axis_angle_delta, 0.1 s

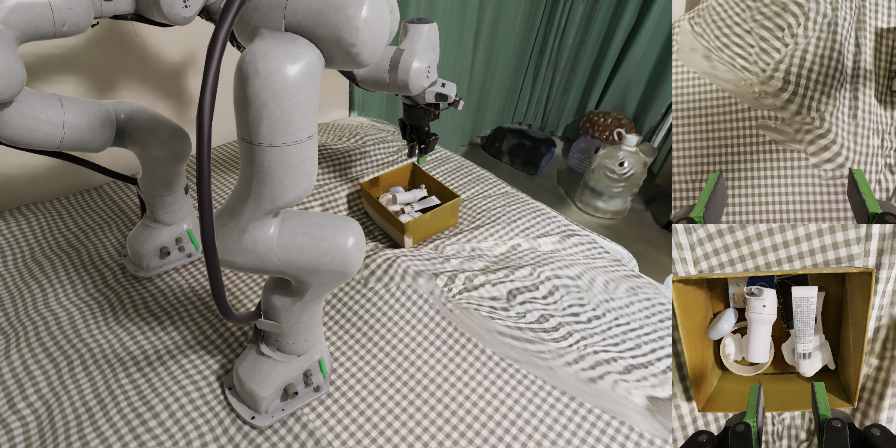R 550 -103 226, 12 -3 -99, -25 -97 0, 38. L 355 310 414, 51 1 -86, -4 -100 -4, 87. Camera -293 -703 808, 53 58 -63, 74 -68 -1

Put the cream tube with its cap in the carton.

done
